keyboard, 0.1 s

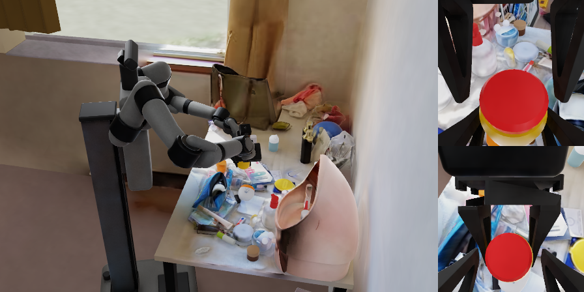R 100 1094 1528, -9 70 70, 99 0 13, 60. L 98 1137 1534, 13 42 -90, -99 1 -13, 50. Camera 1287, 0 56 83, 100 0 0

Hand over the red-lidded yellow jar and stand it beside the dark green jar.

R> d1 r1 s3 L> x10
